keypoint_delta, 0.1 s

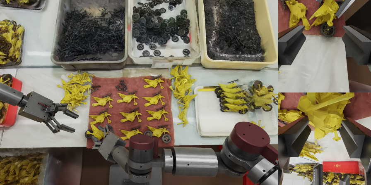R -182 775 63, -53 76 37, -49 7 -87, 40. L -273 724 98, 59 77 -26, -3 -30 -95, 51. Camera 820, 0 95 31, 100 0 0

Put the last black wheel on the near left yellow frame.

R500500500494500491505499510 L500500500500499496500502504
